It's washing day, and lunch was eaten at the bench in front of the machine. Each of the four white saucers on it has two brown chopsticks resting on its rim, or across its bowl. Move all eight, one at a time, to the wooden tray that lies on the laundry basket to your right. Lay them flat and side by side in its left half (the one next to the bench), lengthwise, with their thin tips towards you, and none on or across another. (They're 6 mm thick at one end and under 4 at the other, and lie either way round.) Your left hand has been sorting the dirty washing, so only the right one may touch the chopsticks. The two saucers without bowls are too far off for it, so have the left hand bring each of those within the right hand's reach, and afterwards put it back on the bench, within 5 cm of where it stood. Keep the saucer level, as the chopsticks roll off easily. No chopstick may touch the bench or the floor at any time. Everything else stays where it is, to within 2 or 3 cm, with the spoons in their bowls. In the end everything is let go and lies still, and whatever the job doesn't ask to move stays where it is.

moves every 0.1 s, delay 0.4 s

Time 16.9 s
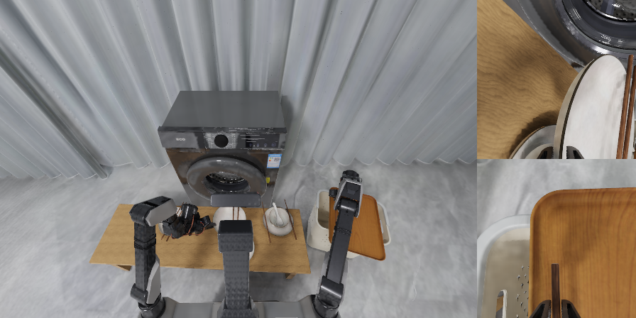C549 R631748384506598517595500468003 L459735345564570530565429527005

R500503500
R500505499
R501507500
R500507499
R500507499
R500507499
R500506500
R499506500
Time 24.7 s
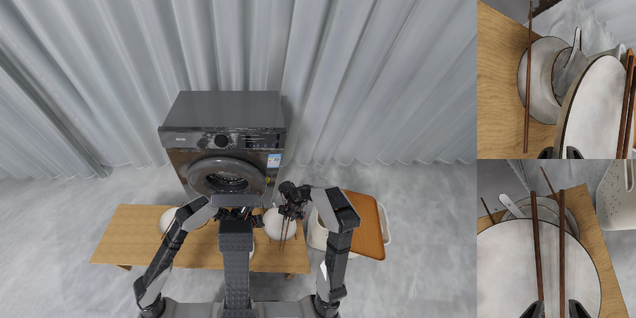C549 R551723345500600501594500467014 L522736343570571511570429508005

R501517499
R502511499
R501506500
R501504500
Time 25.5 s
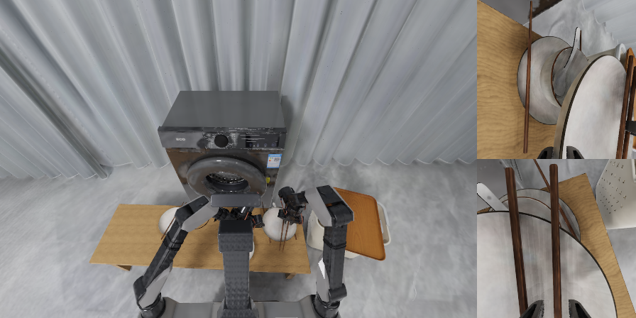C549 R552734345500600500594500465014 L522736343570571511570429508005

hold
R500498500
R500496500
R500487500
R500480500
R499473503
R498471503
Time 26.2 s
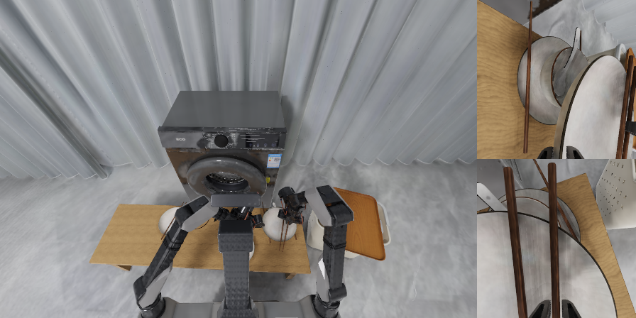C549 R552734345501600500594500465004 L522736343570571511570429508005

R498481503
R498491503
R499497501
R499498500
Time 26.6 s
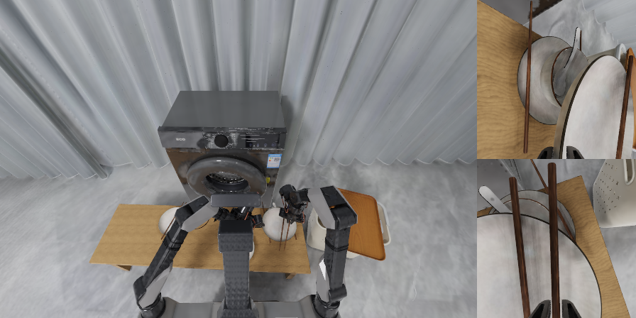C549 R553727344501600498594499465004 L522736343570571511570429508005

R499498500
R499498500
R499498501
R499498501
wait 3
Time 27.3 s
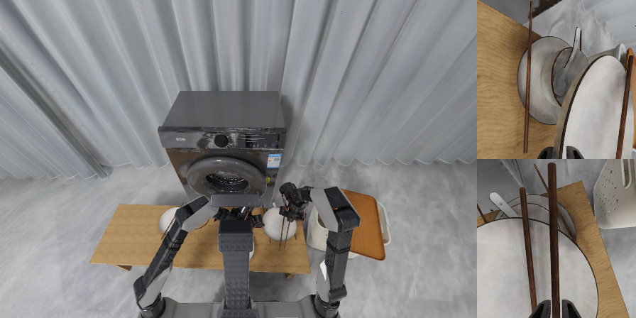C549 R552725344500600500594500466004 L522736343570571511570429508005

hold
R504500501
R507500502
R516499505
R523499506
R530499508
R534499509
R536499510
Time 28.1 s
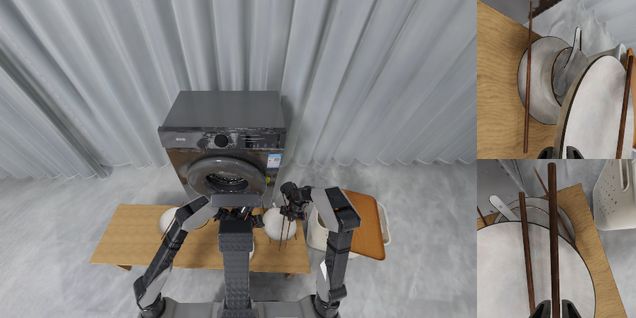C549 R554724345500600500594500467004 L522736343570571511570429508005

R536500511
R536501510
R536502509
R536503508
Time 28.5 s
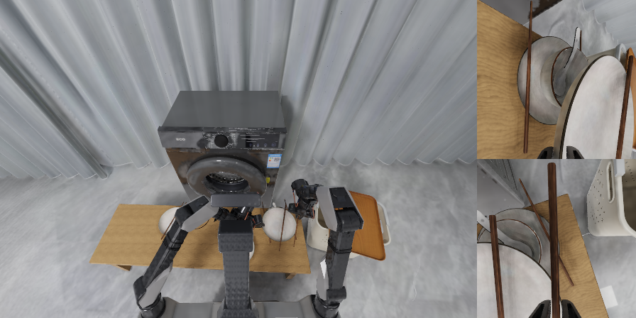C549 R566723348500600501594500467004 L522736343570571511570429508005

R536503509
R536503509
R537503509499501500497
R536506508
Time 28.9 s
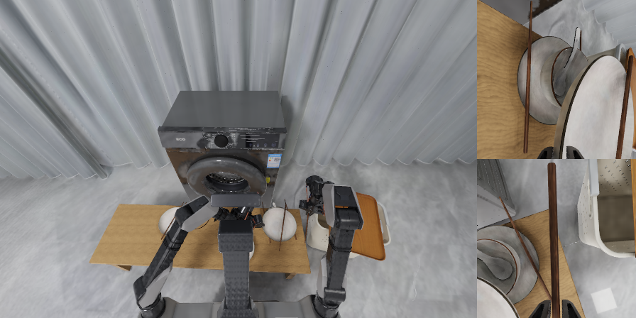C549 R580723352500600501594500467004 L522736343570571511570429508005

R535510508
R532516507
R531520506
R530523506
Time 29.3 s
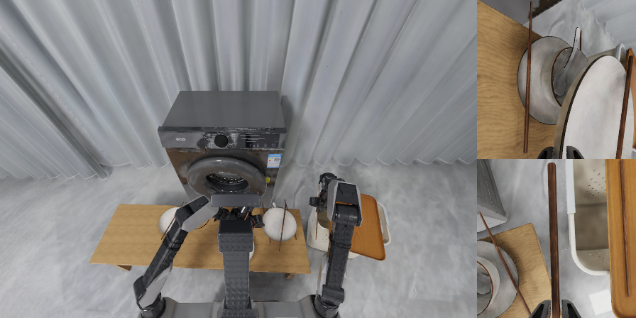C549 R593723356500600501595500467004 L522736343570571511570429508005

R530525507
R529526506499500500497
R529526506
R529526506
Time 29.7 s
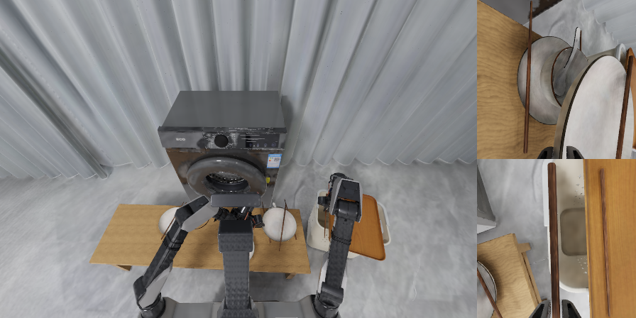C549 R604728359500600500594500467004 L522736343570571511570429508005

R530526506
R528526505
R525524504
R518518503
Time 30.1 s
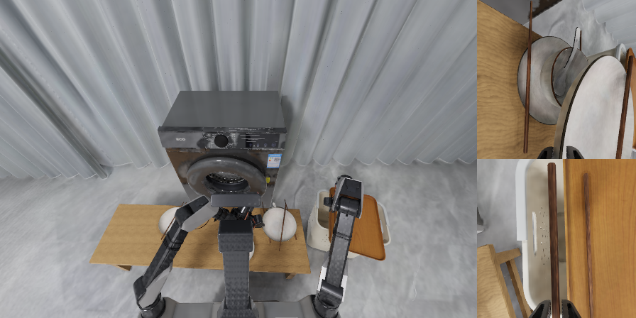C549 R615737362501600500595499468004 L522736343570571511570429508005

R514516501
R511515501
R510515500
R508512499
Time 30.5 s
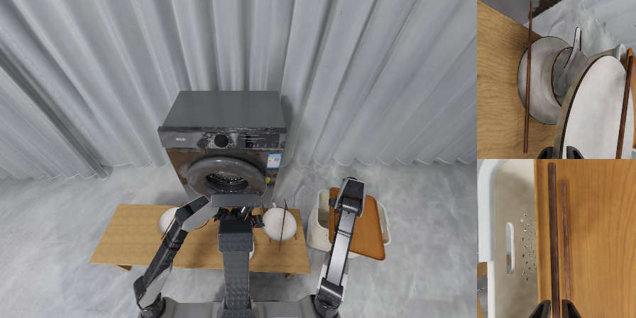C549 R624744364501600500594499467004 L522736343570571511570429508005

R505510499
R504510500
R503511500
R503510499
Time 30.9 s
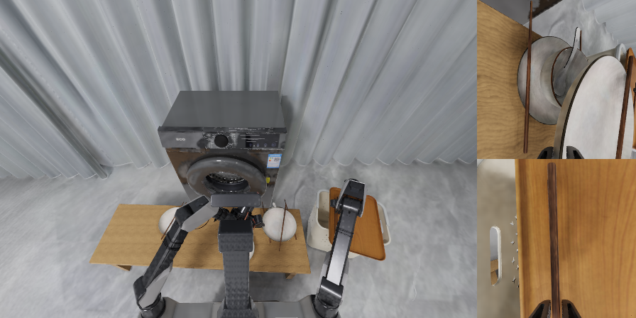C549 R626748364500600499594499467004 L522736343570571511570429508005

R502509499
R501508499
R501507499500499501514
R501505498500499501506
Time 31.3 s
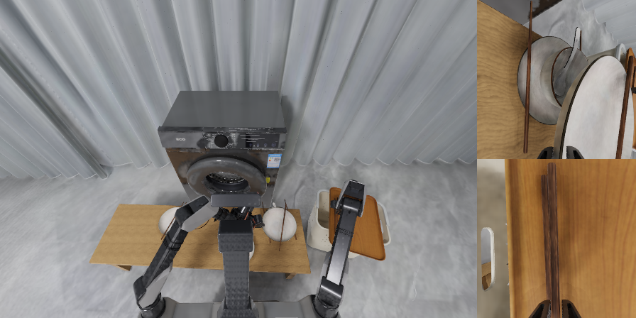C549 R627751364501600500594499467004 L522736343570571511570429508005

R501504498
R501503499
R501502499
R500503499
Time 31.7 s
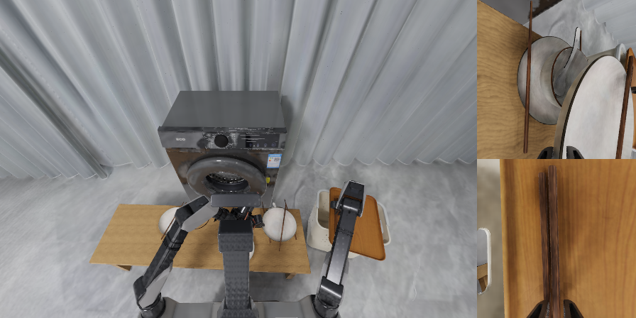C549 R628752365500600500595500468012 L522736343570571511570429508005

R500502499
hold
hold
hold
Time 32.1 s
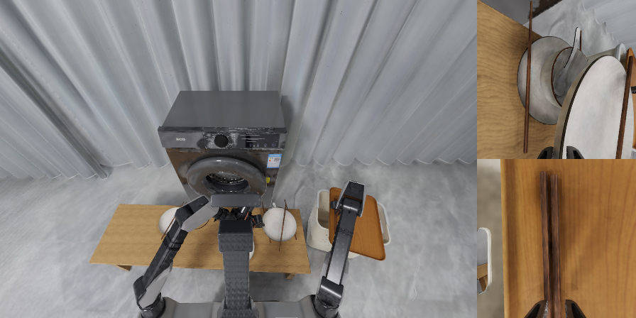C549 R628753365500600500595500468009 L522736343570571511570429508005

hold
R500498499
R500496499
R495489499500500500509
R491482499500500500509
R483475497500500500505
R478473496
R473471496
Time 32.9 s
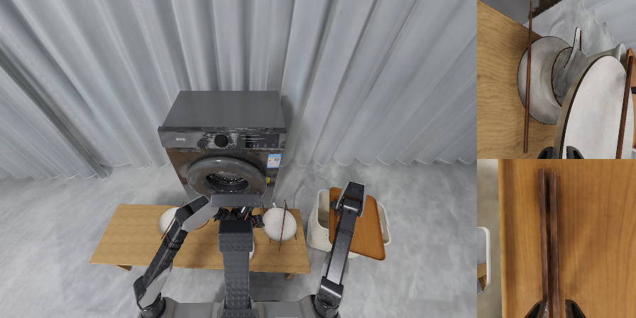C549 R628752364500600500595500468012 L522736343570571511570429508005

R472471496
R472471495
R471471494501498499500
R471471494
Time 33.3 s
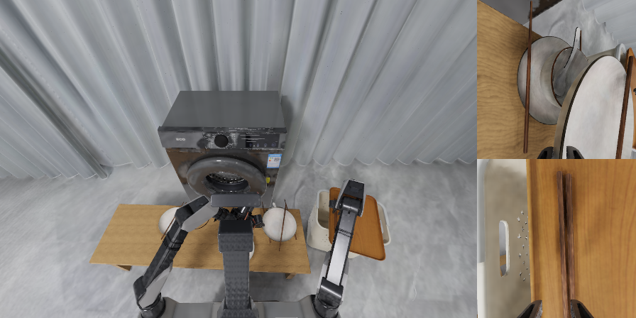C549 R621744362499600500594501467017 L522736343570571511570429508005

R471470495
R471472495
R471474494
R468480493
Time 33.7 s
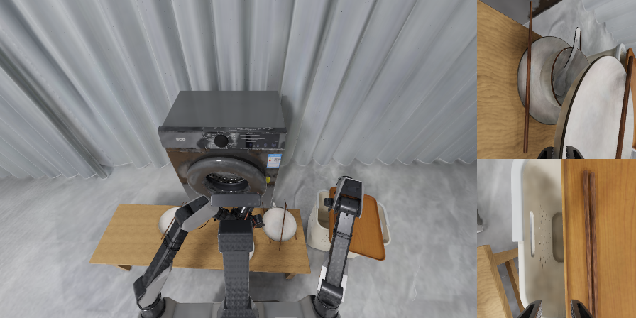C549 R610734360500600500595500468017 L522736343570571511570429508005

R467484492500498500500
R465490491
R463494490
R462496491
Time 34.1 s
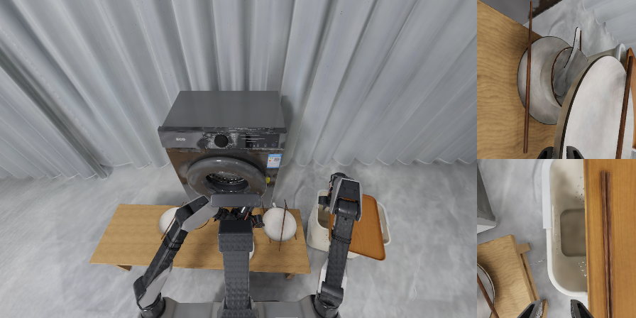C549 R600726358500600500595500468017 L522736343570571511570429508005

R462496492
R463497492501497500500
R463497491501497500500
R463497491
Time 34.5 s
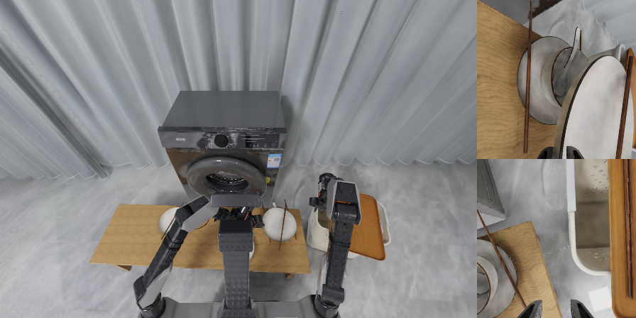C549 R586724354500600499595500468017 L522736343570571511570429508005

R462497491
R462498491
R463498490501497501500
R466498491501497501500
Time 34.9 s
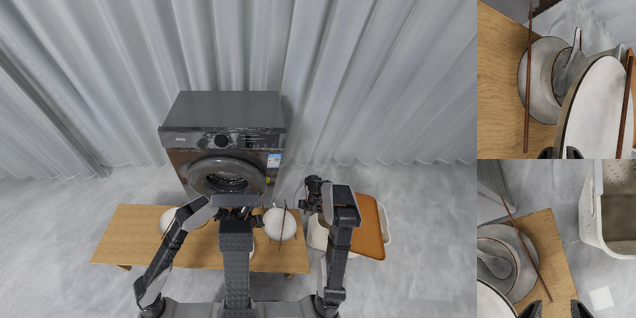C549 R572724351500600499595499469017 L522736343570571511570429508005

R471498492
R476498494
R486498496
R489499497
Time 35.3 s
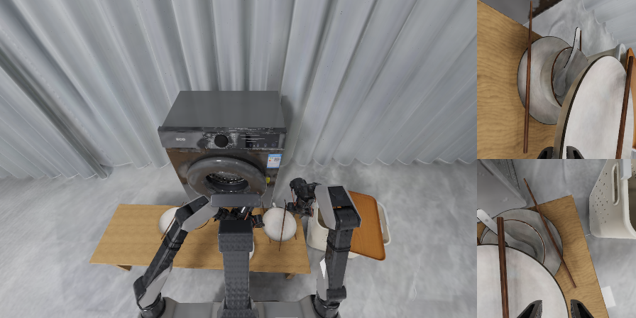C549 R559724348500600499595500470017 L522736343570571511570429508005

R489499497
R488499497
R490500497
R491500497
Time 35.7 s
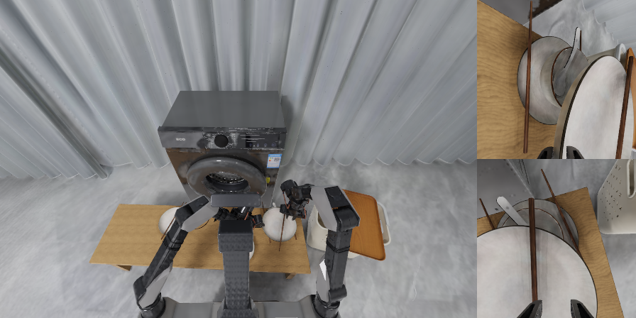C549 R552723347500600500596500471017 L522736343570571511570429508005

R493499498
R493499498
R492500498
R493499499
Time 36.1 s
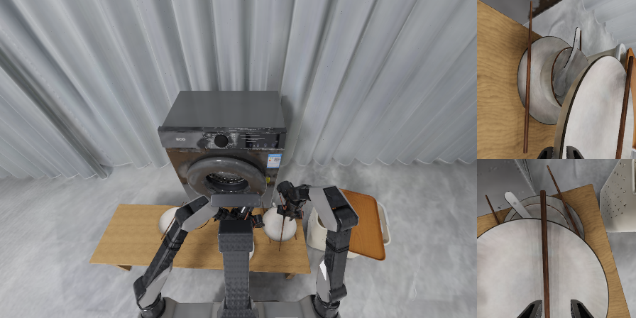C549 R548723345499600500596501471017 L522736343570571511570429508005

R496499500
R498499500
hold
hold
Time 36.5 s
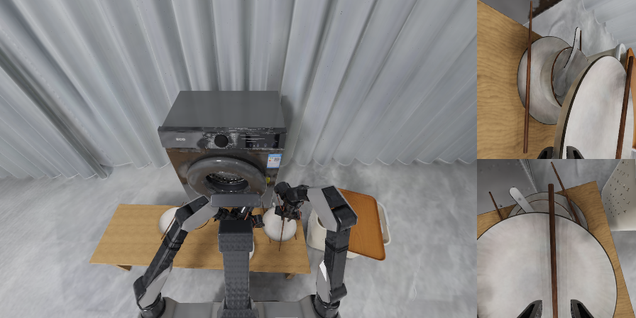C549 R546724345499600500596501471017 L522736343570571511570429508005

R499509500
R499518501
R500525499
R502526497
R502519498
R502513499
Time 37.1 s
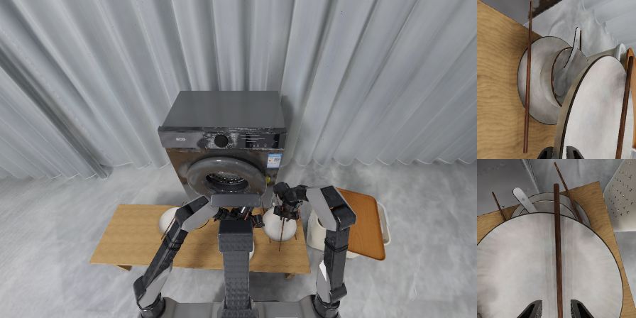C549 R545726346499600501596501471017 L522736343570571511570429508005

R501507499
R501504499
R501502499499500500482
R501501500500500500482
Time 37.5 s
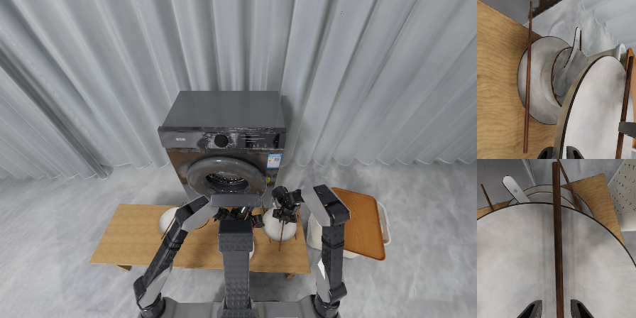C549 R545733345500600501596500471017 L522736343570571511570429508005

R501500500500500500494
hold
hold
hold
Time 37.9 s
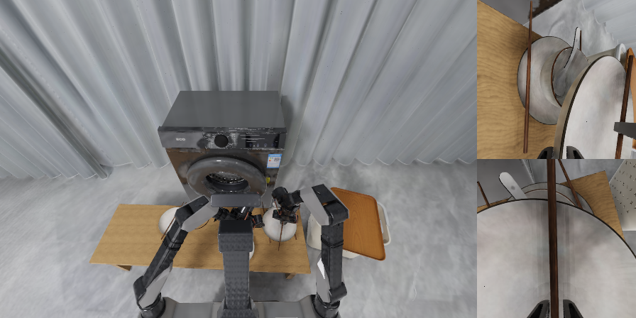C549 R545734345500600500596500471004 L522736343570571511570429508005

R500494500
R500488500
R500475500
R499464502
R497473504
R497487504
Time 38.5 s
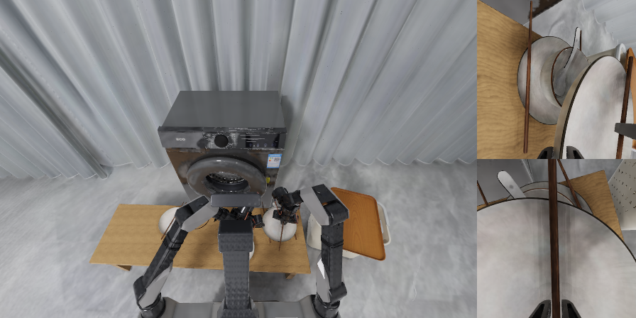C549 R546733344501600499596499472004 L522736343570571511570429508005

R498497500
hold
hold
hold
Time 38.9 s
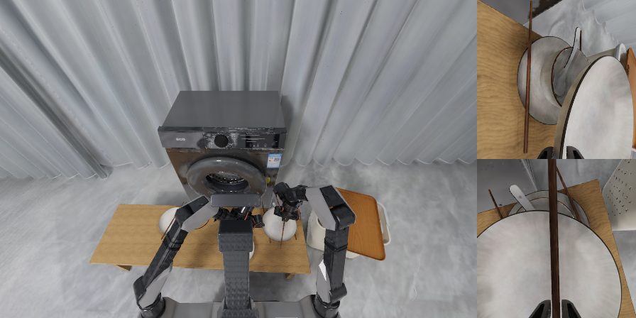C549 R546725345500600500596500471004 L522736343570571511570429508005

hold
hold
hold
R504499502 L497500500
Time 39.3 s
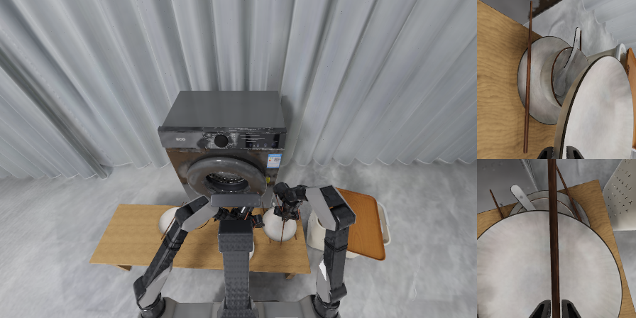C549 R546725345500600500596500471004 L522736343570571511570429508005

R507499502 L495500500
R516499504 L488500501
R523499505 L483500503500498500495
R531499506 L475501505500496501495
R535499507500503500497 L470501505500495501495
R537500507500503499497 L465501504500495501495
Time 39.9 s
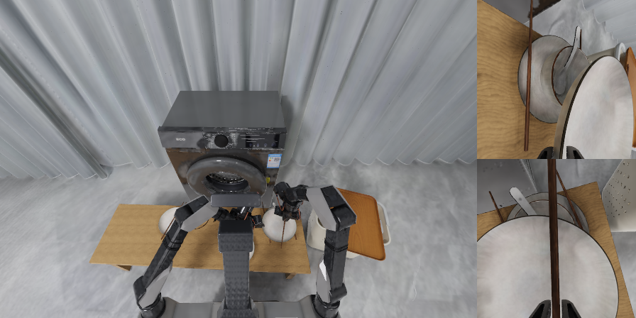C549 R548724346500600500596500473004 L521735342571570510570429508005

R537501507 L463501504500495500495
R536501507 L461501503500495500495
R537500507 L461501503500495501495
R537501508 L461501502500495501495
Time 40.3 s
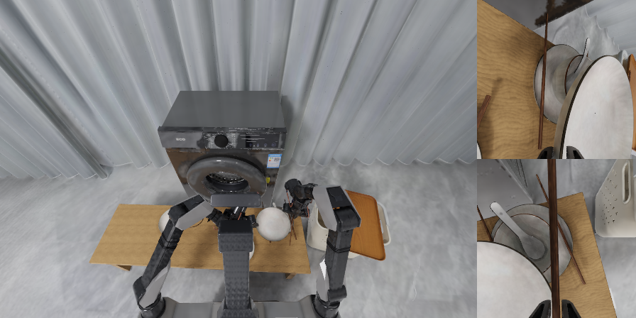C549 R560723349500600501596500472004 L511735343570570514569429511005

R537502507499503500497 L462501503500495501495
R537503507499503500497 L461501502500495501495
R537503507 L461502501500495501495
R536503507 L461501501499495501495
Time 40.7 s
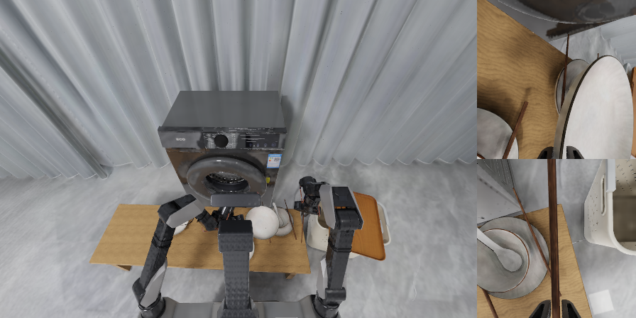C549 R574723351500600501596500472004 L497735344569570518568428516005

R536504506 L461502501499495501495
R536508506 L461502501500494501495
R535512506 L461502500500494501495
R533517505 L460502499499495501495
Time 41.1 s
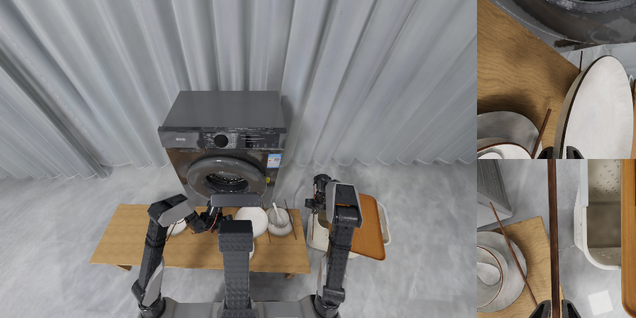C549 R587723354500600501596500471004 L483735344568570522567429520005

R531521505499503500497 L461502499499495501495
R530524505 L461502499500494501495
R530524505 L461502498500494501495
R531524505 L460503497499495502495
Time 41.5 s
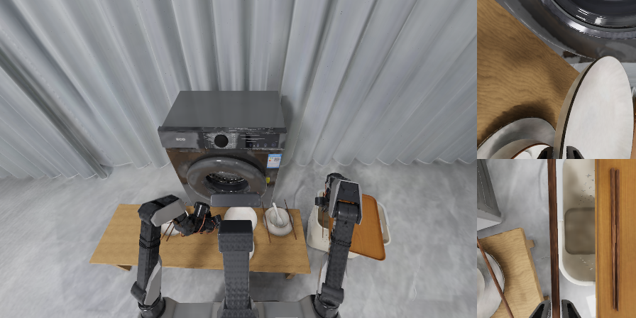C549 R600726357500600501596500471004 L469735344567570526565428524005

R532525505 L460503497499494502495
R531525505 L460503497499494501495
R531525504 L461503496499494501495
R530525504 L460503496498494501495
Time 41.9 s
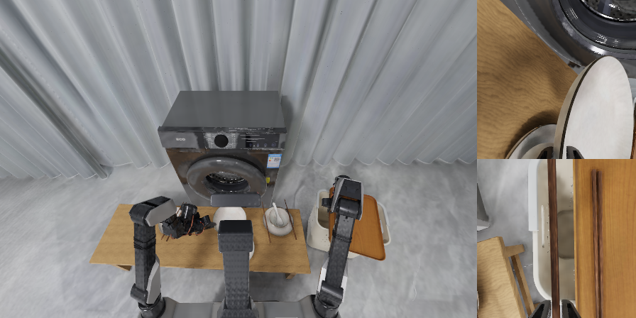C549 R611733359500600500595500469004 L455735344565569530564428527005

R528524503 L463502496499495501495
R518517501499502501497 L474503496498495501495
R513515500 L479504495497496501495
R510514500 L481503494498497500496
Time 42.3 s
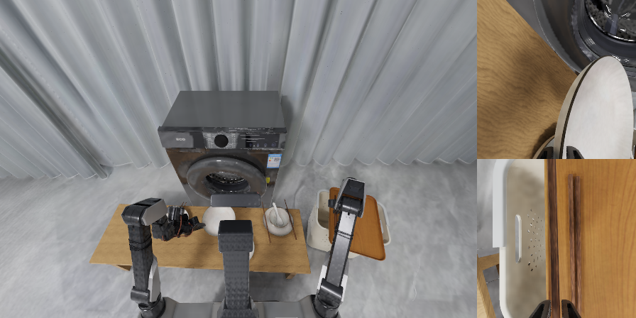C549 R622741361501600501595500469004 L442734344563569534562428531005

R510514500 L480503495498496501495
R508512499 L486503495498497501495
R506510499 L489503495
R504509499 L490503495
